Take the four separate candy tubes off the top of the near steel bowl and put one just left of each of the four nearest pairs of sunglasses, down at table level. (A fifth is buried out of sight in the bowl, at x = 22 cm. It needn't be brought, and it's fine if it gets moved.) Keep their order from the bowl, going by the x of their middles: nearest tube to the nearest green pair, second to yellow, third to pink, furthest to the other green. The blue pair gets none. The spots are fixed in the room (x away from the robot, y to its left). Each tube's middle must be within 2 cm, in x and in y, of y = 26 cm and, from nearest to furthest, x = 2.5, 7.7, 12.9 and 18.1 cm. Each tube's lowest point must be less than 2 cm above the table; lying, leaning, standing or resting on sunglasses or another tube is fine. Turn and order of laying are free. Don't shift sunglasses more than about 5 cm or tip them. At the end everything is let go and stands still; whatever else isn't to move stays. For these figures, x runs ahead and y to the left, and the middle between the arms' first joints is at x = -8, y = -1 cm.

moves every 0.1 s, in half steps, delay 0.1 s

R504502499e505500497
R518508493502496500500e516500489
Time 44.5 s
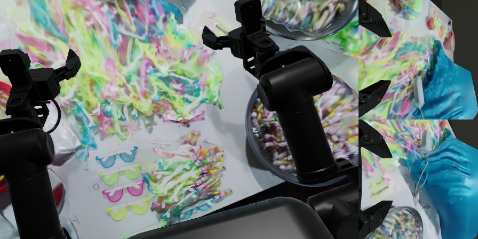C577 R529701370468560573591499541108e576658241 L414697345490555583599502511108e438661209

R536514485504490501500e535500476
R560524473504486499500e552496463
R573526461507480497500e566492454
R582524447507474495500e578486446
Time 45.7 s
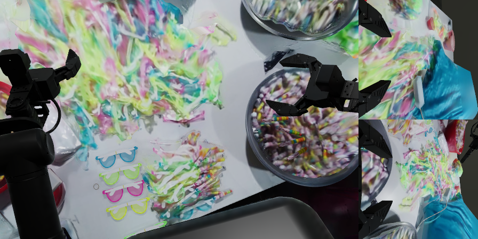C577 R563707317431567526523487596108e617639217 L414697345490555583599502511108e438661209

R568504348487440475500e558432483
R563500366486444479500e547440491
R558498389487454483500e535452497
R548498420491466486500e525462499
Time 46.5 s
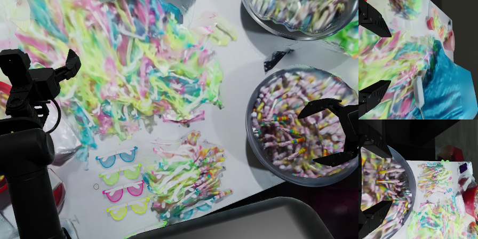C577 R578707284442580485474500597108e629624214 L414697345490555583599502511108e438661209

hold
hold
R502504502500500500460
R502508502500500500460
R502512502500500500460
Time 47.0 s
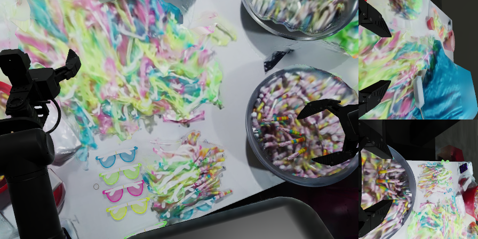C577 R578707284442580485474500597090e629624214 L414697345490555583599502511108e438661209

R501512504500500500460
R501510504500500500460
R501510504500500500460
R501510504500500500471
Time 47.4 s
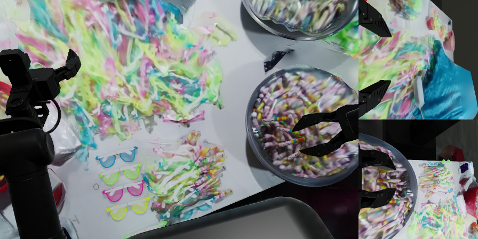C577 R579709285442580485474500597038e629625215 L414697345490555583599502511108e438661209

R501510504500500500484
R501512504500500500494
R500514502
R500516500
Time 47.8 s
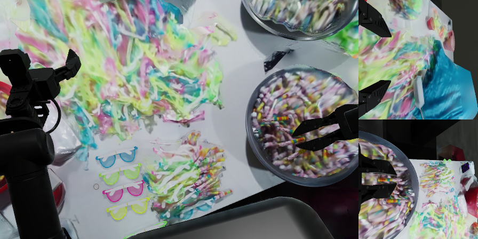C577 R579711286442580485474500597023e629626217 L414697345490555583599502511108e438661209

R500516500
R500512500
R498512500
R500514500
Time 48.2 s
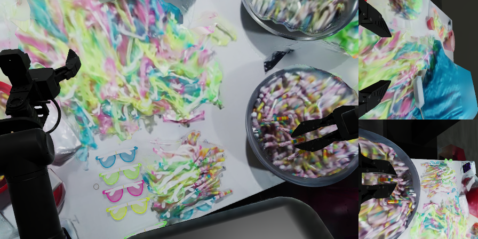C577 R579714286442580485474500597023e628627218 L414697345490555583599502511108e438661209

R500516500
R500516500
R498514500
R498514500
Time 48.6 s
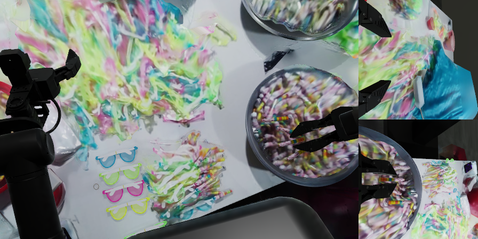C577 R579717286442580485474500597023e628628219 L414697345490555583599502511108e438661209

R498516500
R498516500
R500500500
R500500500
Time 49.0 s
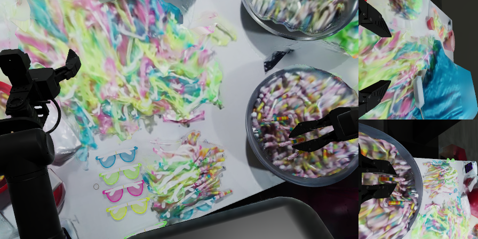C577 R579718286442580484474500596023e627629219 L414697345490555583599502511108e438661209

hold
hold
hold
R498500500500500500484
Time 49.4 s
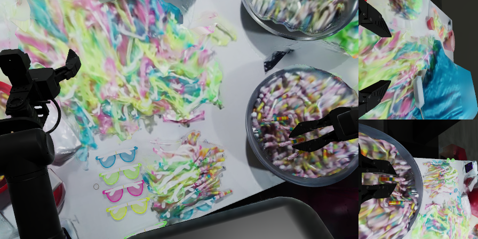C577 R579718286442580485474500597023e627629219 L414697345490555583599502511108e438661209

R498500502500500500484
R500502502500500500488
hold
hold
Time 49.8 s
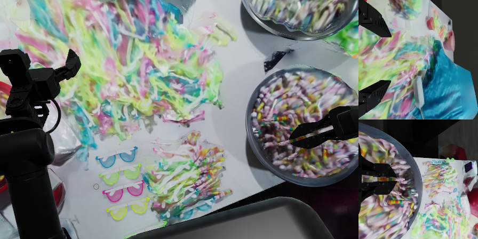C577 R579718286442580485474499597009e627629219 L414697345490555583599502511108e439661208

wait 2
R500486498 L512502482500500500493
R500470498 L521504463500500500493
R490456498 L533510447498506502485
R482450499 L534510441495514503488e461494437
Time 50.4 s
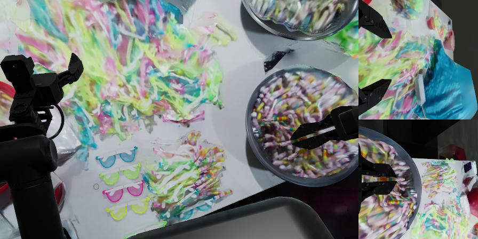C577 R579714286442580485474500597009e628627217 L417697339491555583600502509101e438661202

R467458493 L537510438493520505483e443486438
R455468489 L535510438491522506488
R446482485 L544510439491526504483
R445488487 L541508439491528506488
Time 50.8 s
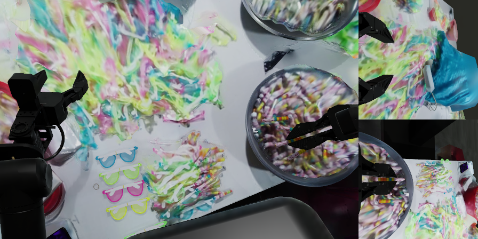C577 R571708284443581485474500597009e629626214 L425699327502559580600505494083e430659191

R444494485 L539510438491528506483
R442496485 L541508439491530506487
R442496485 L541510439491532506483
R440496486 L541508439491532506488
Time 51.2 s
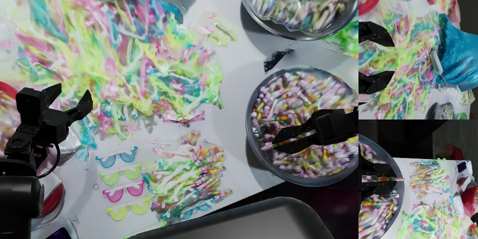C577 R561708281443581485474500597009e627627212 L432700315516565574596508472064e421654184

R442496486 L541510439488532508483
R440496486 L541508439488532508488
R442494486 L539508438488534508482
R440494486 L539510438489534506487
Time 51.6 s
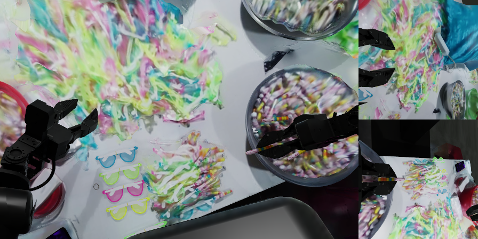C577 R551708278443581485474500597009e625630212 L440702303528572564586510450046e411647179

R442496486 L539508438489534506484
R440496486 L541508439488534508490
R440494486 L541508439490534508494
R440494486 L541508439491534506500
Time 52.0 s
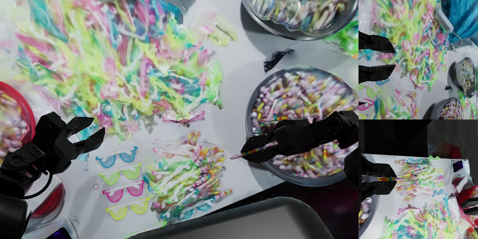C577 R540709275443581485474500597009e622633212 L448703291538578550571509431032e402640179

R442494486 L539510436489534506500
R442494486 L539508438488532508500
R440494486 L540506441491532506500
R440494486 L540506441491530506500
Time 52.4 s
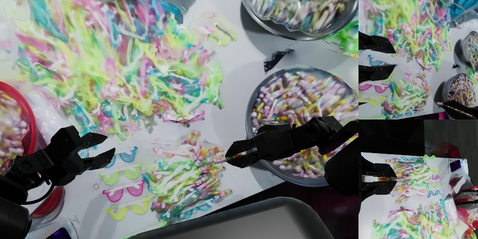C577 R530709273443581485474500597009e619637213 L455705279544583534553506416032e396634181

R440494486 L544508443491528506500
R439492488 L549508446491528504500
R440492486 L556508452491526504500
R440492486 L557510458493524505500
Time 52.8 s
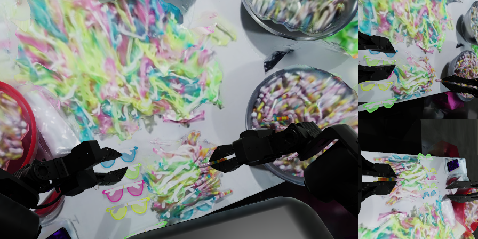C577 R520710270443581485474500597009e614642214 L464707268545587520536502407032e395633185

R440494486 L567508468493520503500
R439492488 L569508473493516503500
R442492486 L573506484498510500500
R449492488 L565506490
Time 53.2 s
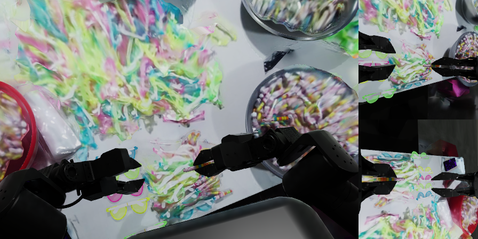C577 R509710267443581485474500597009e608646215 L477709263545588512526500403032e398638190

R463492491 L546506495
R471492494 L537504499
R474494495 L532504502
R476494495 L531504500
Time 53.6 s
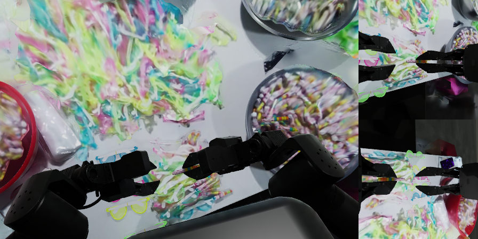C577 R503709266443580485474500597009e605649215 L485710262546588512525500403032e402643193

R482496497 L522504500
R488498498 L514502501
R490498498 L512502502
R488496498 L512502502
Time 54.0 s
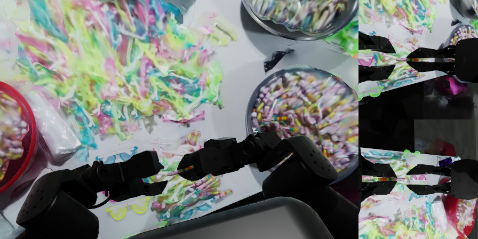C577 R501709265442580485474500597009e603650215 L488710262546588512525500403032e404645195

R486496497 L516504501
R487496495 L516504501
R488496498 L514502503
R492496498 L507502504
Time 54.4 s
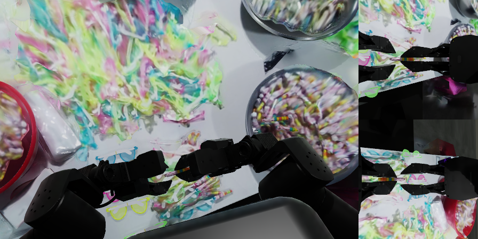C577 R499709265442580485474500597009e602650216 L491711263546588512525500403032e406646196

R494496499 L502502500
R496498499
hold
hold
